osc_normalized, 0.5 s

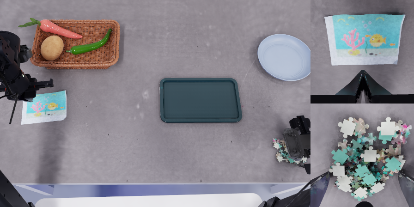R 207 -463 13, -1 0 -100, 100 9 -1, 88. L 356 344 100, -2 0 -100, 9 -100 0, 0. Camera -4 -3 848, 41 -2 -91, -3 -100 1

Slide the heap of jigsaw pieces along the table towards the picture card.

[-0.002, 0.004, 0.010, 0.000, -0.002, 0.005, -0.88, 0.000, 0.000, 0.000, 0.000, 0.000, 0.000, 1.00]
